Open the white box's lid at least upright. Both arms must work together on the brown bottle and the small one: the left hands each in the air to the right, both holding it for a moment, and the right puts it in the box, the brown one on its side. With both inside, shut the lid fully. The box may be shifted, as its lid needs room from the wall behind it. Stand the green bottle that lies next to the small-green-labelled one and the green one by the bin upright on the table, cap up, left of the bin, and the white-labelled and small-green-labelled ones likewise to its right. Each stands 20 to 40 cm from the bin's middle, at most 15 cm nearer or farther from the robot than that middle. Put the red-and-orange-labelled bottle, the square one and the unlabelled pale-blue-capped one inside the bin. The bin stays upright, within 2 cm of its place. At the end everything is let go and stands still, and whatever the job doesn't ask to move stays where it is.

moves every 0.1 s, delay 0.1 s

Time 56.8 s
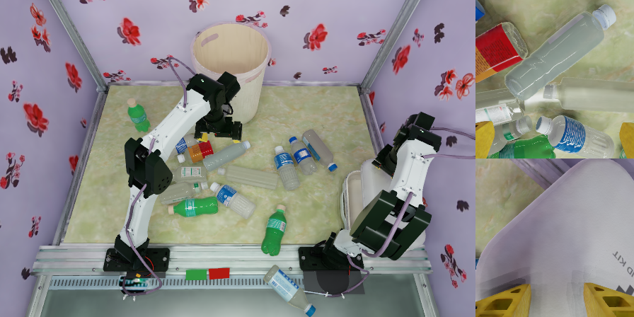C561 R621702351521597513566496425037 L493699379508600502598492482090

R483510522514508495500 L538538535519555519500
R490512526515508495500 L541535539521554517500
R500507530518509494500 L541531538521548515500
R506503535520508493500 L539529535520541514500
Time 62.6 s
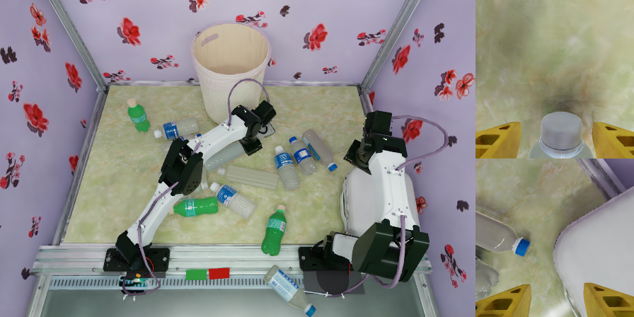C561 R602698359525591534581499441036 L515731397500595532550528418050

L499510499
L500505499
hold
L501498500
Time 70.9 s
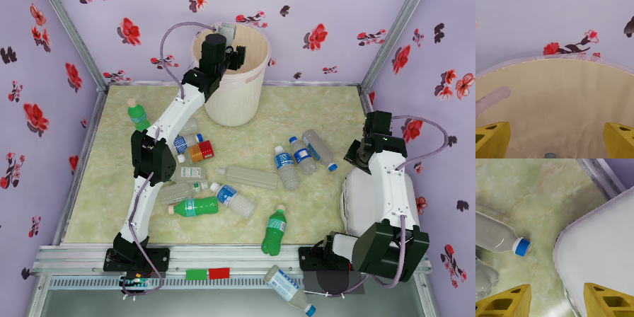C561 R602698359525591534581499441036 L499661449525524594596501474066

L474471435482504500500
L463490422469506500500
L455515417460506499500
L452535418454505497500
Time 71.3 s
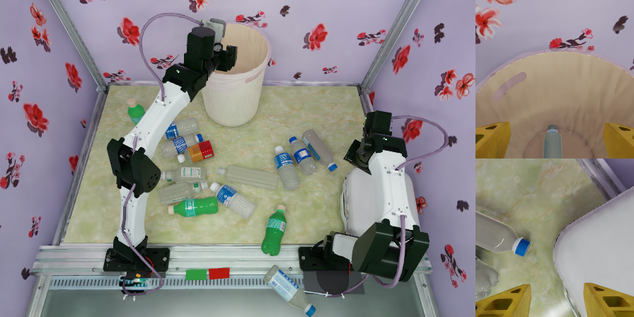C561 R602698359525591534581499441036 L491649432527536589596497472066

L452560428450501496500
L457572436449499494500
L468585448450497494500
L474590456451495494500
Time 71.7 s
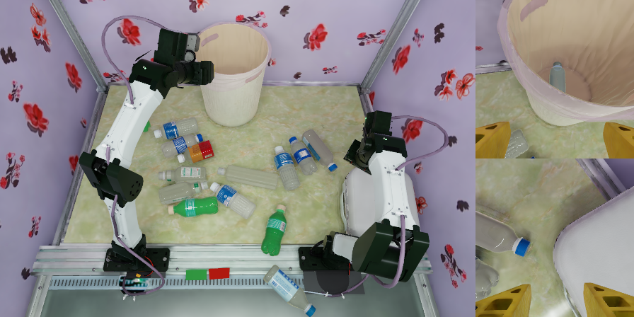C561 R602698359525591534581499441036 L474660415527567569596484478066

L479590462454491493500
L482595468455487493500
L480602467452479493500
L477601463450471493500
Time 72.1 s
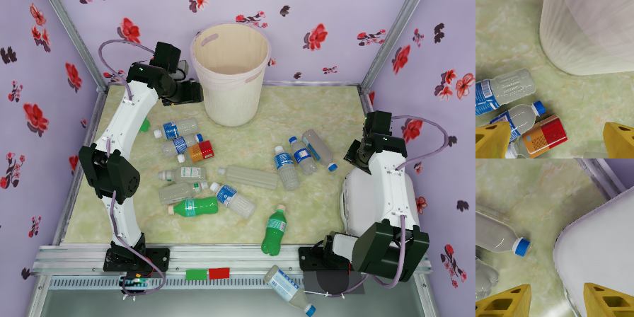C561 R602698359525591534581499441036 L465683407524587542597474497066

L473581455454461494500
L470563448458454495500
L471541444464448498500
L471527442469445501500
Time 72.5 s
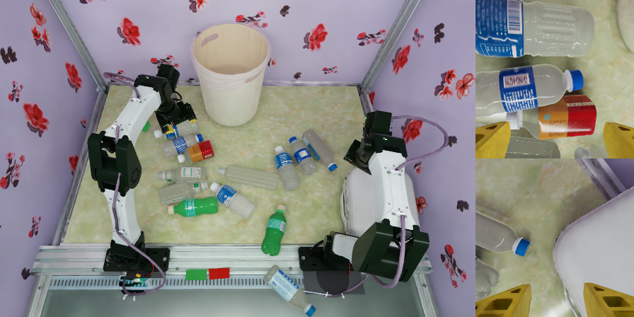C561 R602698359525591534581499441036 L456708399518597514588478542066

L472510440476443504500
L471498439482441507500
L469490439488441509500
L467491440491442510500
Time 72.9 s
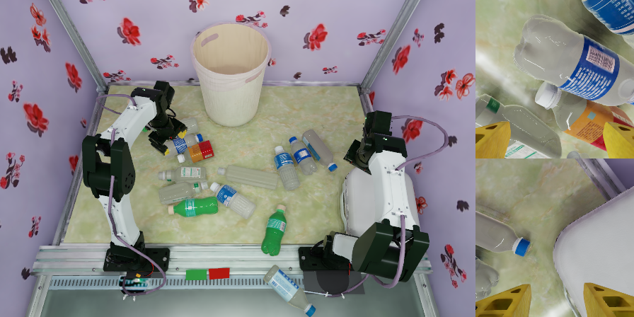C561 R602698359525591534581499441036 L448715384512599502554492584066

L469495444493449510500
L473497451495455509500
L480497462496468507500
L484498468496478506500
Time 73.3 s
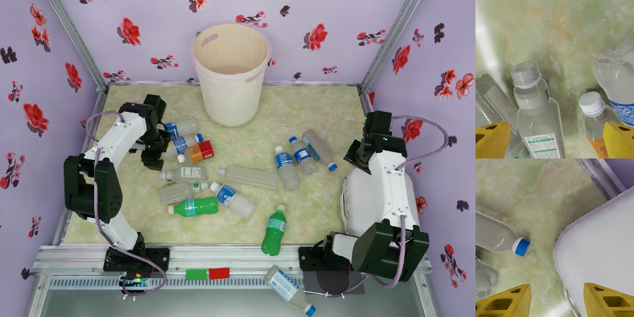C561 R602698359525591534581499441036 L441713370504600503510497599066

L488498477495487504500
L490499482494492503500
L492499485494495503500
L493499485494497503500
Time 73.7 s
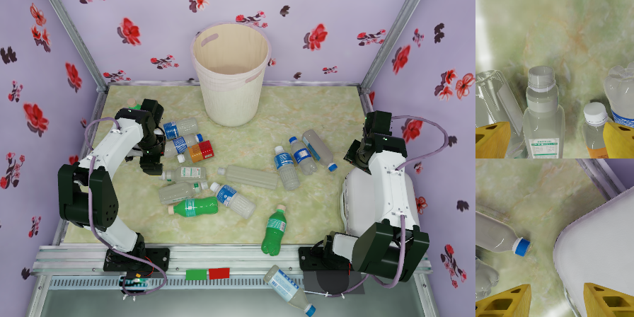C561 R602698359525591534581499441036 L439713367502600505498495600066

L494499484494498503500
L494499484493498503500
L494499484493498502500
L495499484493499502500
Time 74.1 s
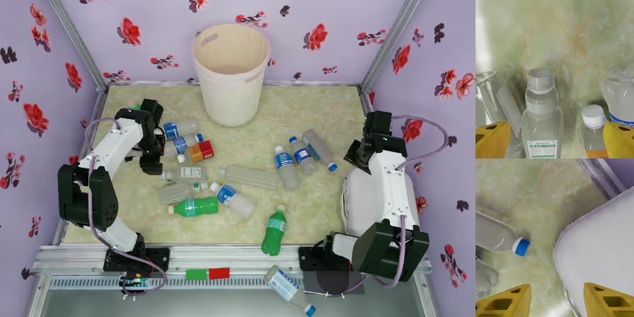C561 R602698359525591534581499441036 L439713367501600505496496600066

L496499487494500501500
L498499490496500501500
L499499494
L500499498
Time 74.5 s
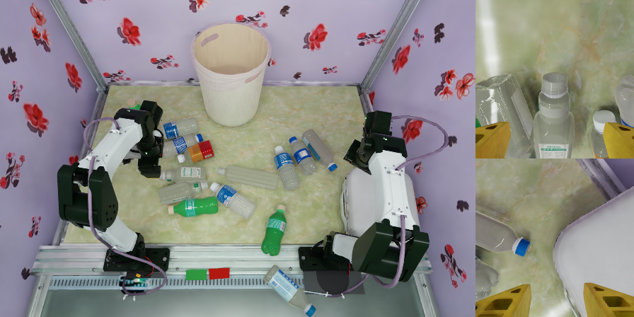C561 R602698359525591534581499441036 L437712364499600500495500600066

hold
hold
hold
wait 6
L501513507503500499484
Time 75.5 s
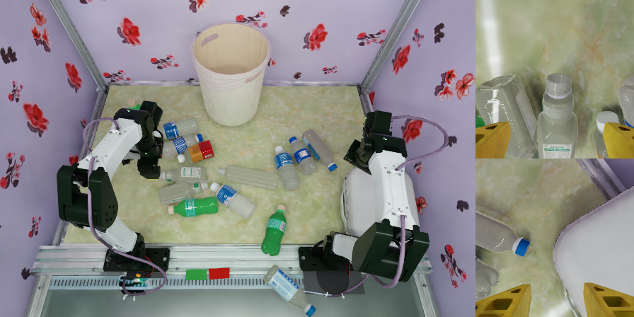C561 R602698359525591534581499441036 L437712363499600499495501600066

L501525512505500499484
L500537511504499499491
L499542510503499499500
L499540509
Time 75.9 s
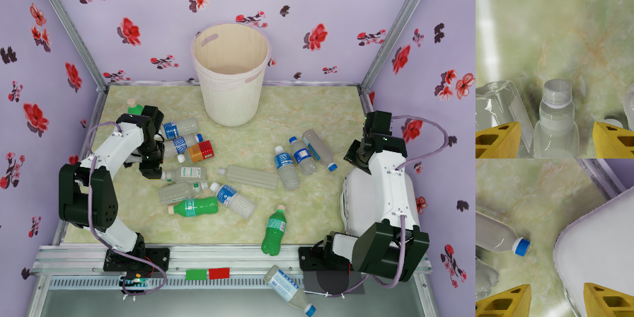C561 R602698359525591534581499441036 L437718363499600500495500600051

L500538508501499500500
L500532505500500500500
L500529502
L500522501
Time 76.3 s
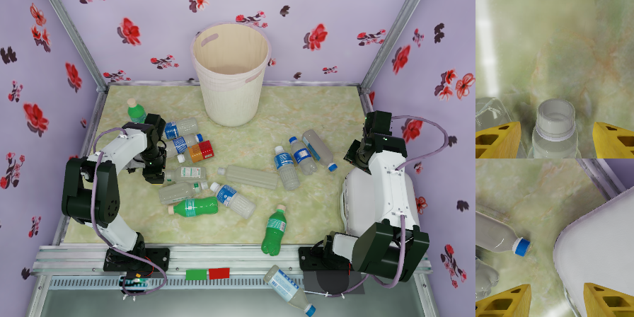C561 R602698359525591534581499441036 L437728363499600500494500600051

L500516501
L500510504
L500509503
L500510501
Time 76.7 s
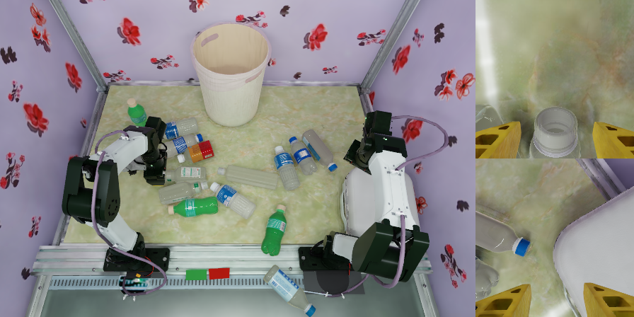C561 R602698359525591534581499441036 L437730363499600501494499600051

L500510500
L499508500
L499505500
hold
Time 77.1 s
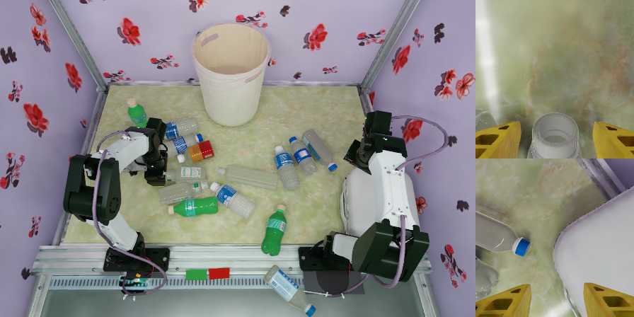C561 R602698359525591534581499441036 L437732364499600500494500600051

hold
hold
hold
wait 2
L500500499499500500460
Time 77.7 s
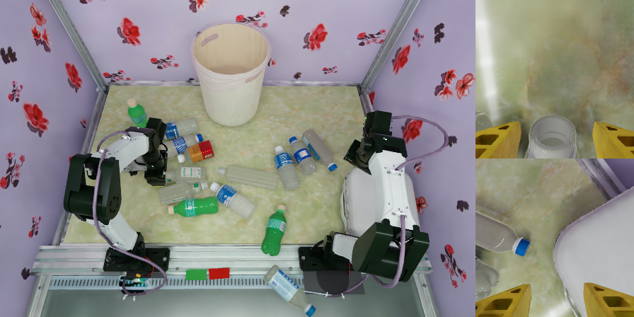C561 R602698359525591534581499441036 L437732364499600501494499600051

L500500499499500500460
L500500499499500500469
L500499499499500500472
L500499499499500500472
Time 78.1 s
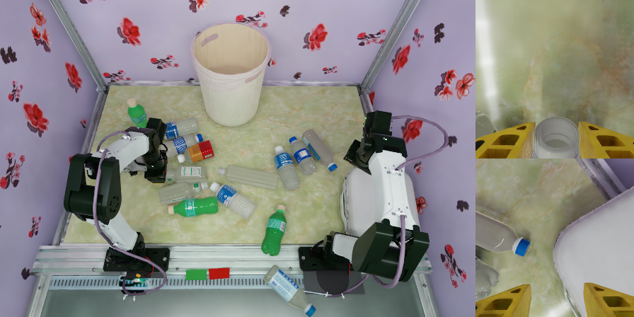C561 R602698359525591534581499441036 L437732364499600500494500600029

L500499499499500500472
L500499497
L500499495497500500490
L499488494496500500490
L499478493495500501490
L499463495495501501490
L500453499497502500490
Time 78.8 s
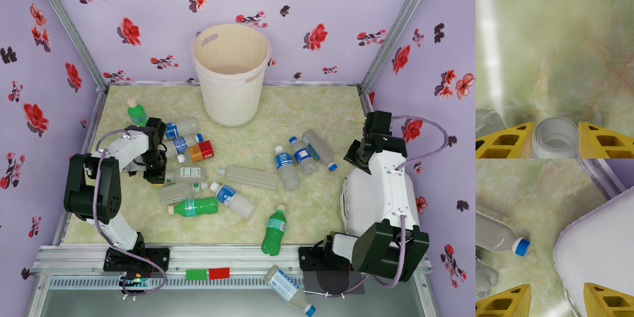C561 R602698359525591534581499441036 L436730362498600496494503600029

L504439503498508500490
L508428505499514500490
L525436511500532500490
L540451513500547500490
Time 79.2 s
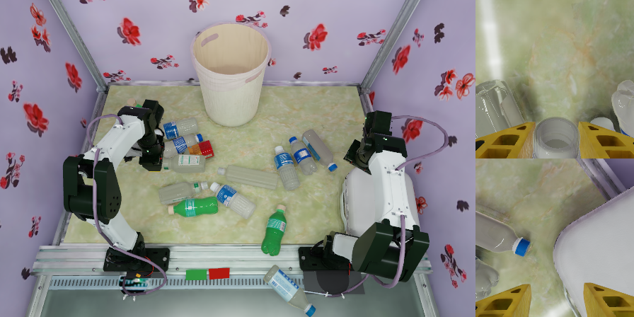C561 R602698359525591534581499441036 L438713368499600499500501600029

L552471509498558503490
L554480509498560504490
L552479511502560505490
L552477515506560506490
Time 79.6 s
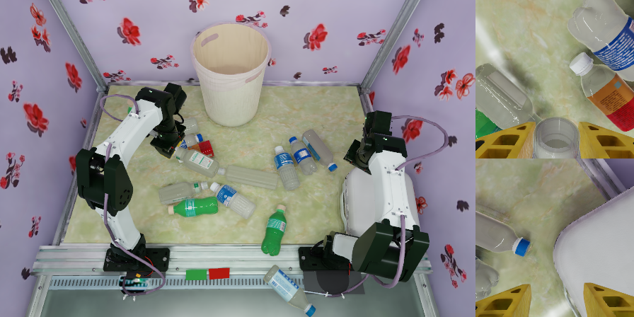C561 R602698359525591534581499441036 L454703374498600501550501586029

L553477516508560507490
L555479518510560509490
L554479515510559511490
L552478512510559514490
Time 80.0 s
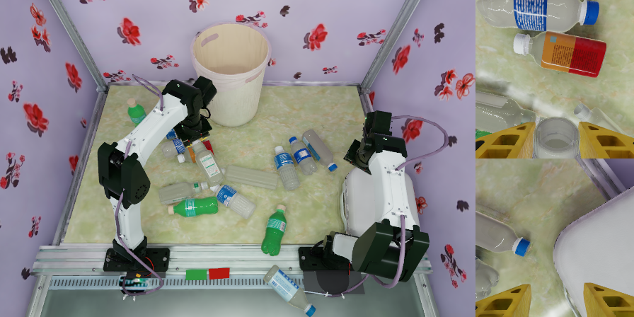C561 R602698359525591534581499441036 L473698379496599510590499544029

L553475511511557515490
L554474511513556515490
L566473523521548509490
L578473535528541501490
